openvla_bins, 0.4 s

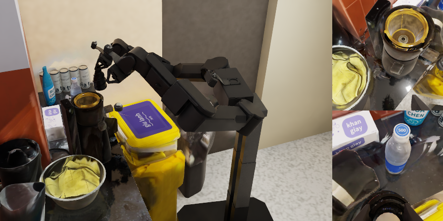R -361 -228 2027, -69 58 43, 4 -57 82, 29. L -213 -124 1517, -61 41 68, 47 -50 73, 36. Base. Camera 1262, 0 -83 -56

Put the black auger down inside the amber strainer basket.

129 122 127 128 128 130 0 130 124 128 128 128 130 95 128 128 128
